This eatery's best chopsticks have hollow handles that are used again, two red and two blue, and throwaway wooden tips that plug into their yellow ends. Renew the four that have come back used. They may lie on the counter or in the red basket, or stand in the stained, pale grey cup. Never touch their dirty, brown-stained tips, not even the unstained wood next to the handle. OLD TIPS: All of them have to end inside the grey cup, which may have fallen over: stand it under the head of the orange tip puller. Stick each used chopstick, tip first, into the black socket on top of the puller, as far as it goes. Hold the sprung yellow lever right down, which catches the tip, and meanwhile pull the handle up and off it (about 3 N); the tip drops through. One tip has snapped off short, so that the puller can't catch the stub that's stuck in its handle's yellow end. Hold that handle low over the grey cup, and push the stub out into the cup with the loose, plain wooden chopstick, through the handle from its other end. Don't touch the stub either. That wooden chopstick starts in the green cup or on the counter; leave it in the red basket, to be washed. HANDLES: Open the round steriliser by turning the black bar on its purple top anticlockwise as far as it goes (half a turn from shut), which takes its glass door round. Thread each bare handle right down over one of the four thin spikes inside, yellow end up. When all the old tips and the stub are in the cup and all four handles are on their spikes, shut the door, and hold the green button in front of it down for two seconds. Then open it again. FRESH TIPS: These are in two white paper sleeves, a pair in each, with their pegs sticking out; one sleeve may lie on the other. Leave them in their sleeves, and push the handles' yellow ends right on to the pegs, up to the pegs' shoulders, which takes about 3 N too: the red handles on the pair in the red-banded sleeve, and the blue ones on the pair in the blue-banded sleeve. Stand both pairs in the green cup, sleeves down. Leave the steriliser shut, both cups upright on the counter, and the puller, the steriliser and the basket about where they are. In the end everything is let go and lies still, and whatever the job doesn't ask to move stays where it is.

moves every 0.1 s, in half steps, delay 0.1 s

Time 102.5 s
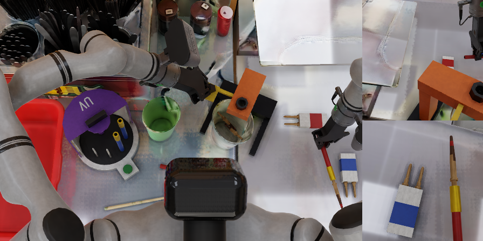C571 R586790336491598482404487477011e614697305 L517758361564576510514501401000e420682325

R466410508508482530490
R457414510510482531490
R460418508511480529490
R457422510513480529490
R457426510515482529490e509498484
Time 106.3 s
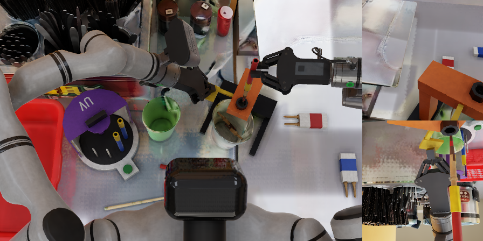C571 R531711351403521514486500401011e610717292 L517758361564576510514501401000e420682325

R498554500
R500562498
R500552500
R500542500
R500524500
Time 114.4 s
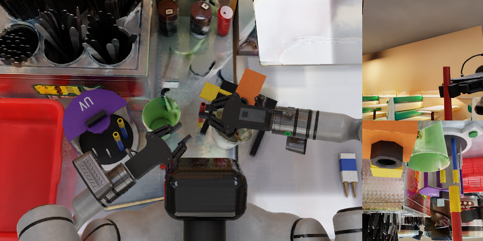C571 R508733338404521521479500402011e595736273 L501746332580484558559500419028e431732239

L508496506
L504498504e490500505
Le486498505
hold
hold
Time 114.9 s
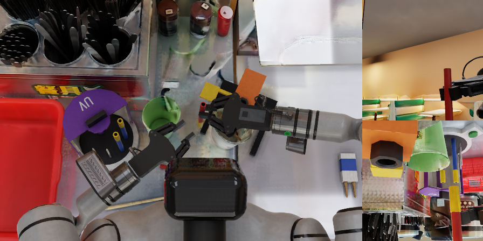C571 R508733338404521521479500402011e595736273 L502745333579482559560500420028e431733240

hold
L513498511
L525496519500500502500
L527494519
L515496511
L514496509
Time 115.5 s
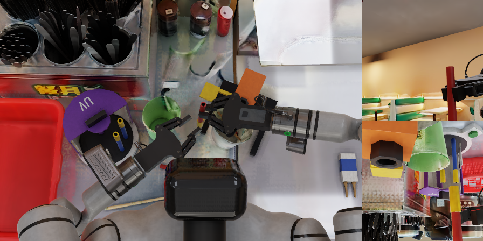C571 R508733338404521521479500402011e595736273 L506745336579483559560501420028e432734242

L514496509e489502511
L513496511e485502513
L510498509
L510498507
L510496507
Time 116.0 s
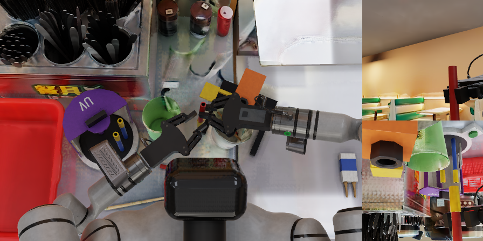C571 R508733338404521521479500402011e595736273 L509744338579483559560500420028e431735244

L510496507
L510496507
L508496504e489500509
L504498502e490498507
L498500500500500500472
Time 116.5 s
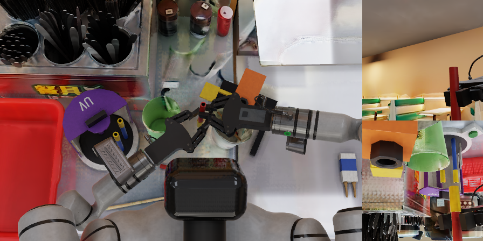C571 R508733338404521521479500402011e595736273 L511744339579483559560500420028e430735245

L498500500502500502472
L498500500502500502483
L500500500500500500490
L500500500500500500490
L500500500500500500490
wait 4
R502500500500502500516
R502500500500502500516
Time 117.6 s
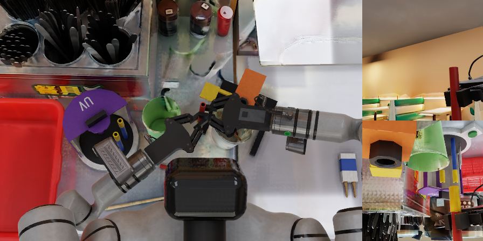C571 R508733338404521521479500402011e594736273 L511744339579483559560501420011e430735246

R500500500500502500513
hold
hold
hold
hold
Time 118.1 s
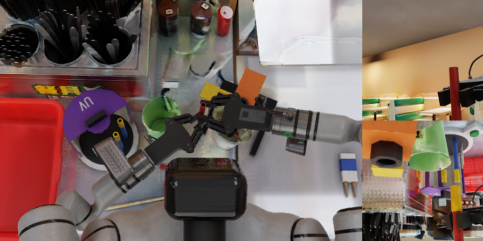C571 R508733338405521522477500403025e595735271 L511744339579483559560501420011e430735246

R528498491
R557496485
R563498489
R553498489496508492500
R549498490495518484500
R538502494495524480500
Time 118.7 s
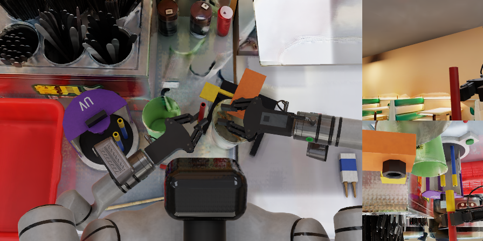C571 R519731335406524525474499404025e599733267 L511744339579483559560501420011e429735245

R528506497495526480500 Le486496507
R514504499499514488500 L470506496494490500490e485484477
R508502500502504494500 L440512489488482499490
R504502502 L433516487486478501490
L433514485486478499490
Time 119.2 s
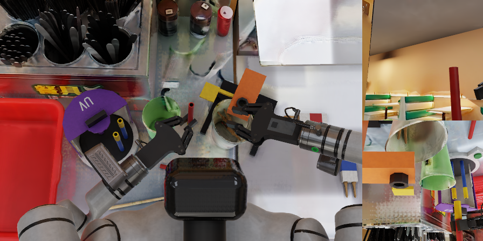C571 R524732335413534536461500408025e603730259 L502745338572486567568496426011e428731239

L429512484486476499490
L439510485488480499490
L468506490464494466490
L492502496440506429490
L500502498432510418490
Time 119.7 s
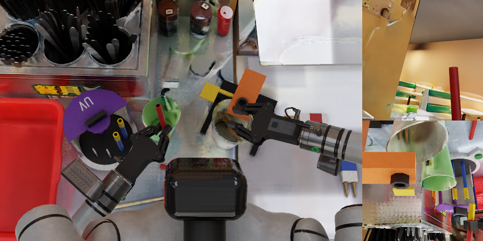C571 R524732335413534536461500408025e603730259 L491746336563491577567457440011e428724229

L500504500432510418490
L500502500432510418490e471494513
L500502498432510418490e473494513
L502500498434510421490
L502502498434512419490
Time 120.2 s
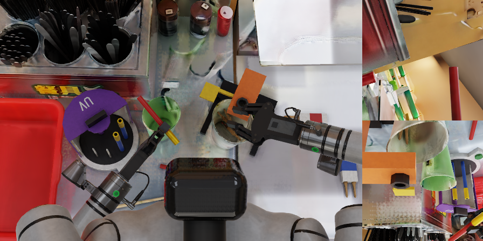C571 R524732335413535536461500408025e603730259 L491746336562491578503401486011e419722233

L500502500432512418490
L500502500432510418490
L502500498432510418490e473492523
L502500498432510418490
L500500500434510419490
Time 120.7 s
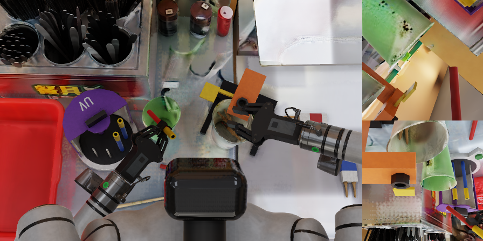C571 R524732335413535536461501408025e603730259 L491746336563492578436438545011e412720238

L500502500434510419490
L470504492458494452490
L441504485479478487490
L449506483488480499490
L449508483488480499490
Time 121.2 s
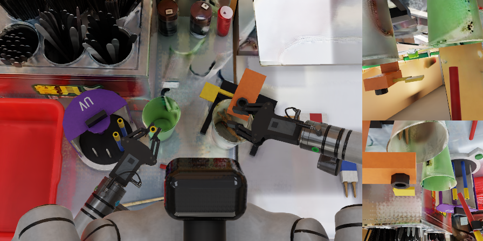C571 R524732335413535536461501408025e603730259 L484746334555495583417484554011e409716238

L437506483486474497490
L449506485490480497490e523472451
L449506485490480497490e526472453
L439504483488474497490
L453504486490480497490
